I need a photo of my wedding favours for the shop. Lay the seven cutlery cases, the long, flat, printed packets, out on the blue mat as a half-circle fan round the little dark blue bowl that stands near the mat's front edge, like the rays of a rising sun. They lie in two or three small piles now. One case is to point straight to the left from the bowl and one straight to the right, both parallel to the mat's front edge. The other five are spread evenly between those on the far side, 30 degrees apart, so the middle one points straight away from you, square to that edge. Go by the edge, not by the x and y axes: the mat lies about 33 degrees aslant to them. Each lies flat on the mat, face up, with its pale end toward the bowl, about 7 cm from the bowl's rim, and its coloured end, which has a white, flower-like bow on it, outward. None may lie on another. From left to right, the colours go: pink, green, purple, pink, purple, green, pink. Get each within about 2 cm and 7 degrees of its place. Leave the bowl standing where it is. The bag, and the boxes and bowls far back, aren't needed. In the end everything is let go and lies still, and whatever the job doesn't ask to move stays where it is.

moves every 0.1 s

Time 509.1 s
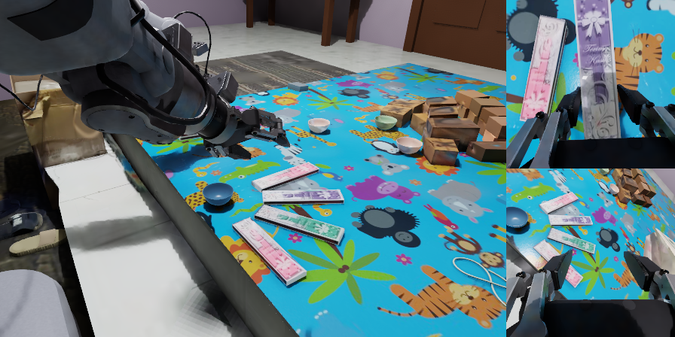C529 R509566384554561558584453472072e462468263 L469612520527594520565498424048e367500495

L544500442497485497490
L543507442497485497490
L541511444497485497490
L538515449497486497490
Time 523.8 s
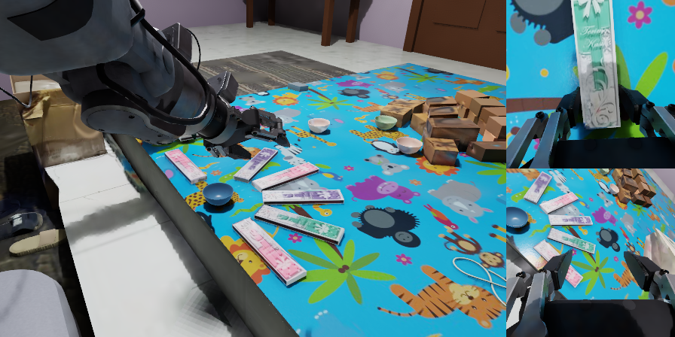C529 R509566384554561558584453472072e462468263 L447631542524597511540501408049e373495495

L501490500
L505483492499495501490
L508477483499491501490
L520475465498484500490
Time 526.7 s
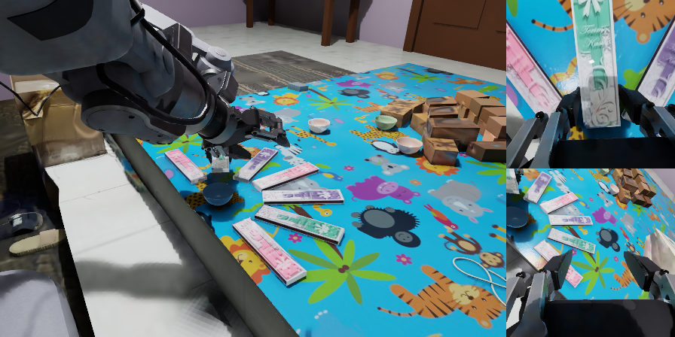C529 R509566384554561558584453472072e462468263 L477626482498597525600501505049e398511472

L498514502501502500490
L498511502
L498509502
L500505502500500500515
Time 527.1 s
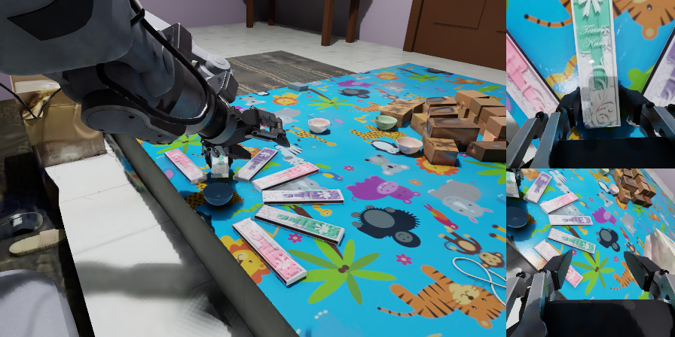C529 R509566384554561558584453472072e462468263 L477630482499597526600501503049e398513470

L499502501500500500515
L500500501500500500512e497504498
hold
hold
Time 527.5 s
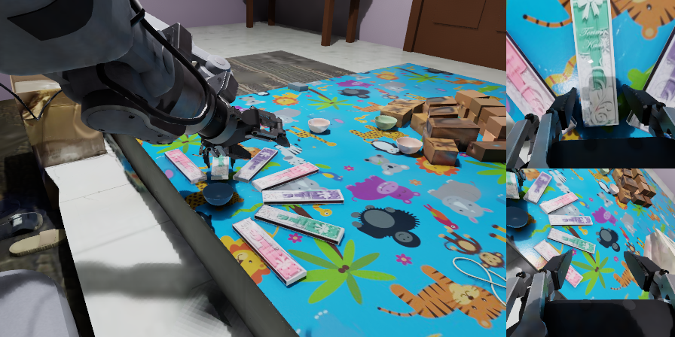C529 R509566384554561558584453472072e462468263 L477630482499597525600501503061e398514469

hold
hold
L500495501
L500491501
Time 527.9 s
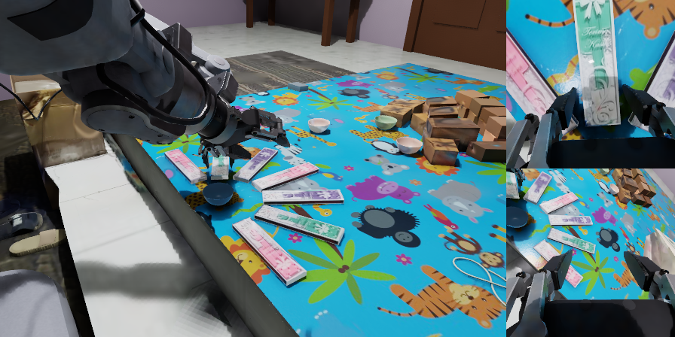C529 R509566384554561558584453472072e462468263 L476630482498597525600501503061e396513471

L498478501500502498500
L496468502501504497500
L488456504502511493511
L482448502502518490511
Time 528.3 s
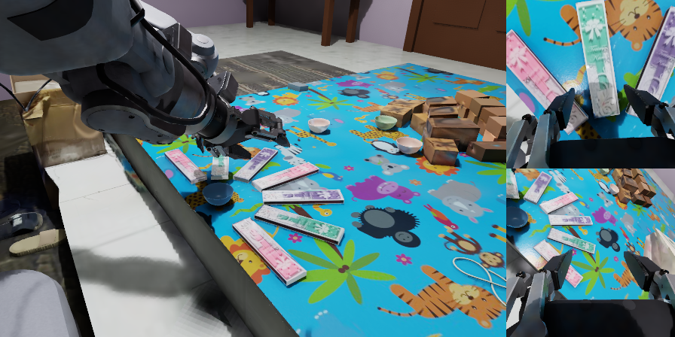C529 R509566384554561558584453472072e462468263 L472616485507596528600495493067e385508483

L474445502503521488508
L474443499504522487500e428475538
L471444498505523486500e423475530
L470445498506523484500
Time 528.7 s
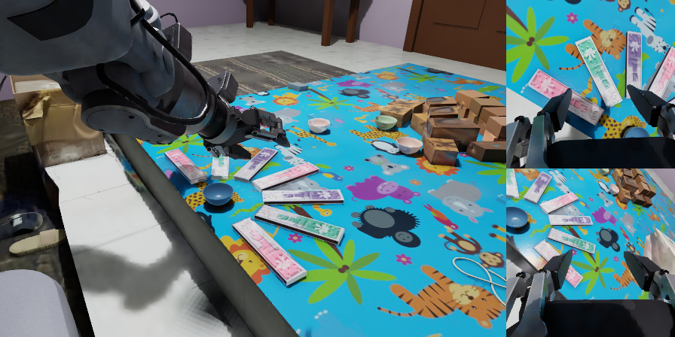C529 R509566384554561558584453472072e462468263 L461593488535589530590478462072e355496498

L467449499508523484500
L464455499510522485500
L463462500511520487500
L464466501511519488500
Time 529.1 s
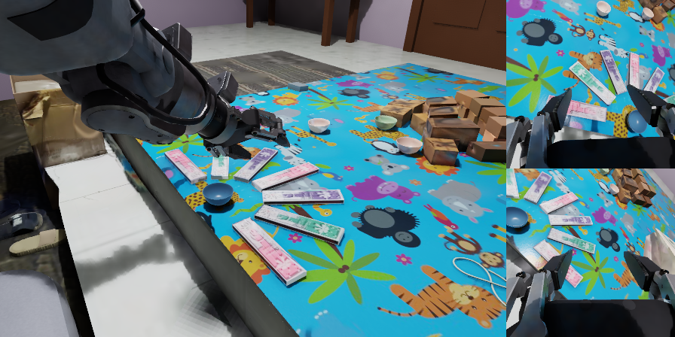C529 R509566384554561558584453472072e462468263 L450575490560575529570469435072e328482500

L470474501510515490500
L473481502509511492500
L483487500506507495500
L487493502503504498500
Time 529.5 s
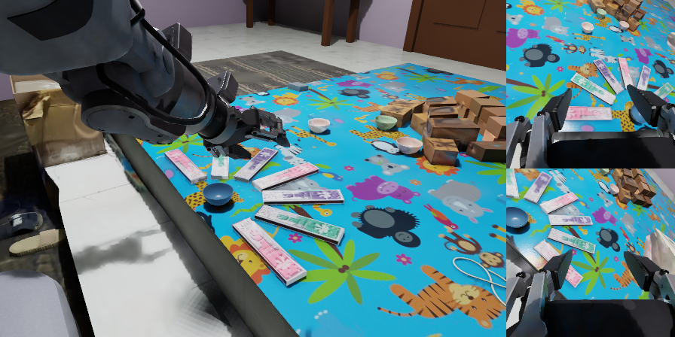C529 R509566384554561558584453472072e462468263 L440566491573563526553471420072e311471496

L496495499501503498500
L497499500
hold
hold
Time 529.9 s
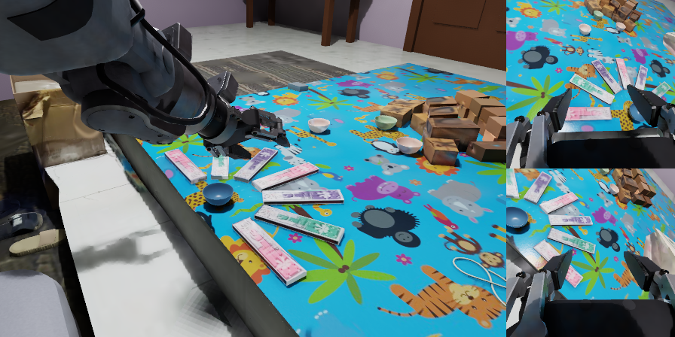C529 R509566384554561558584453472072e462468263 L439565490574562525551471419072e310470496

hold
hold
hold
hold
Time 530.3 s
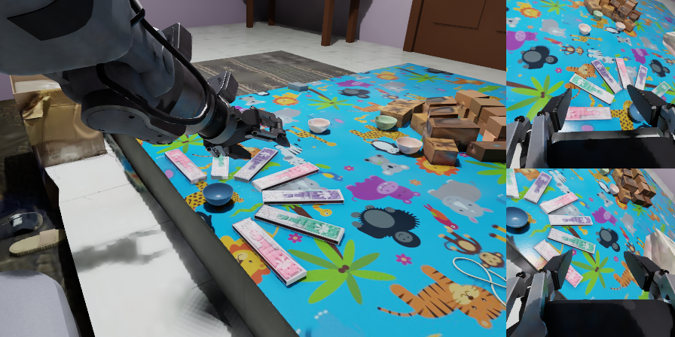C529 R509566384554561558584453472072e462468263 L439565490575562525551471419072e310470496

hold
hold
hold
hold
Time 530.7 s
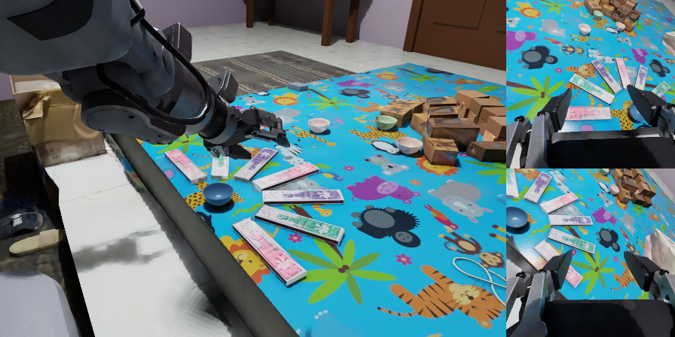C529 R509566384554561558584453472072e462468263 L439565490575562525551471419072e310470496

hold
hold
hold
hold
